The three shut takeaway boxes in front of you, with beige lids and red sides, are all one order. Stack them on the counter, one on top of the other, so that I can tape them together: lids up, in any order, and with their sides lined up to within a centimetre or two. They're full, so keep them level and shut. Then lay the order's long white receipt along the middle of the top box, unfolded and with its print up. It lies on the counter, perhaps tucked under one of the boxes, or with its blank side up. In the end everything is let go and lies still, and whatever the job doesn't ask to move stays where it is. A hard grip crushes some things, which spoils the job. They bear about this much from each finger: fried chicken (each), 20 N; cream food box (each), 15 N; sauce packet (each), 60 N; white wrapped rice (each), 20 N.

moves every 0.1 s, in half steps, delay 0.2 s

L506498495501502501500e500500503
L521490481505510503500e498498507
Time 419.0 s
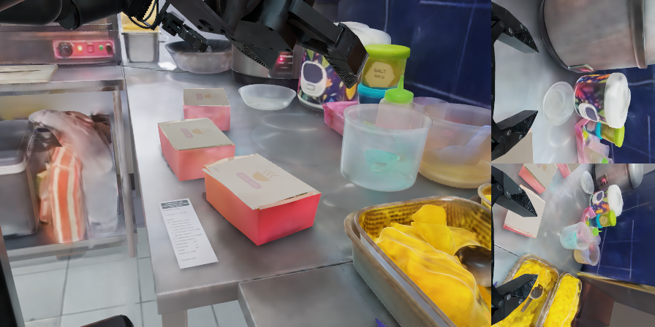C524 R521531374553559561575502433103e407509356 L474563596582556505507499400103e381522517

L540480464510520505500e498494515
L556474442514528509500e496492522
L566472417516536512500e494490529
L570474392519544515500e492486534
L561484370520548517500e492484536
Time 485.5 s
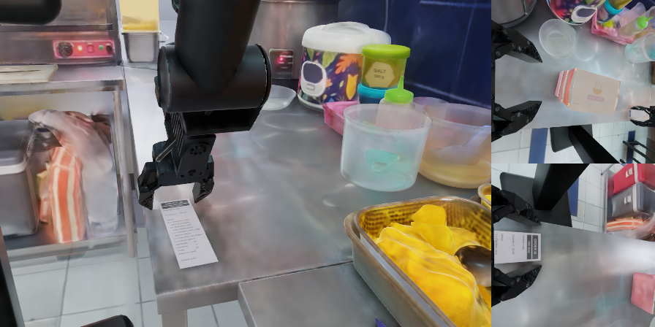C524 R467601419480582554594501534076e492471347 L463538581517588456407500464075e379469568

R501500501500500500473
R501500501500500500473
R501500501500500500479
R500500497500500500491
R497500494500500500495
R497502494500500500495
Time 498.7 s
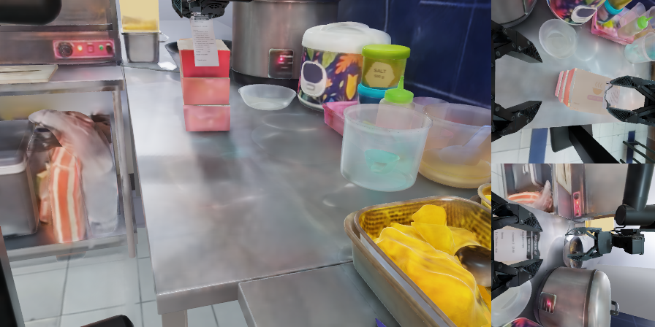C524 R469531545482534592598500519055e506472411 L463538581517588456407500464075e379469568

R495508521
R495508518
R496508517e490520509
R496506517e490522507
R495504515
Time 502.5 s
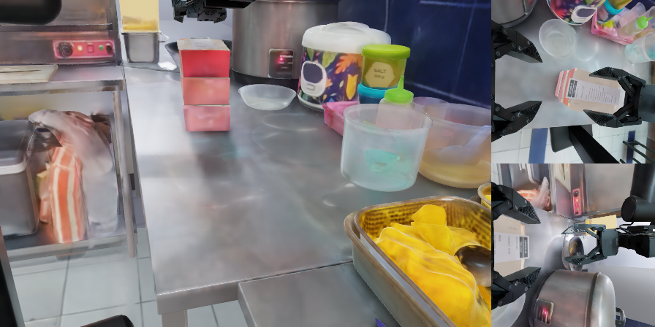C524 R466531556482535592598501519083e501481417 L463538581517588456407500464075e379469568

R512442460
R511446452
R513450448
R513450448
R510468469
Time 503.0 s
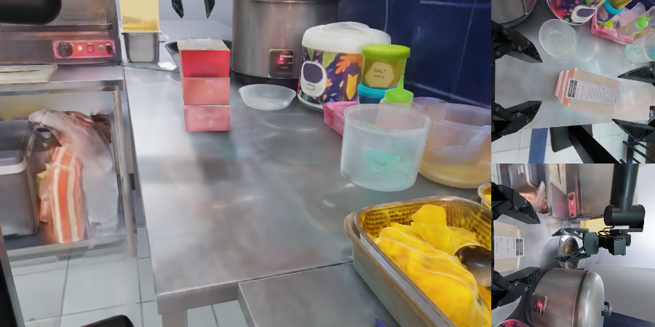C524 R468519547482534592598501519083e506473410 L463538581517588456407500464075e379469568

R505486490
hold
hold
hold
hold
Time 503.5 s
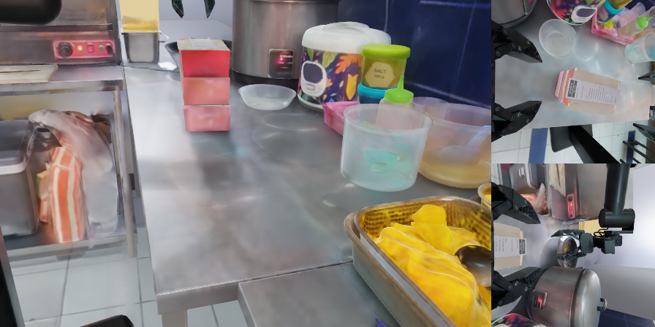C524 R469514542482534592598501519083e508470403 L463538581517588456407500464075e379469568

hold
hold
hold
hold
hold
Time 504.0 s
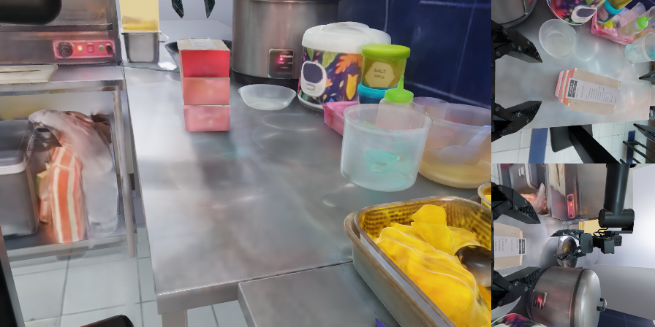C524 R470513542482534592598501519083e508469403 L463538581517588456407500464075e379469568

hold
hold
hold
hold
hold
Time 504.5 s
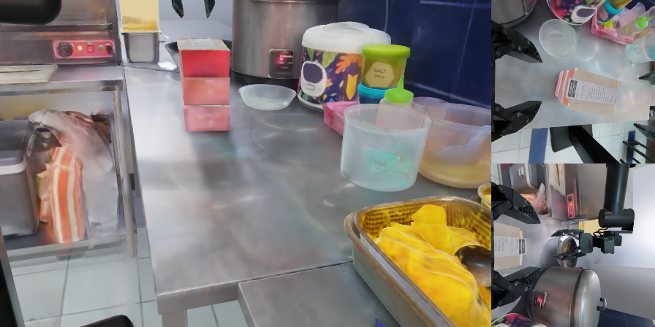C524 R470513542482534592598501519083e508469403 L463538581517588456407500464075e379469568

done
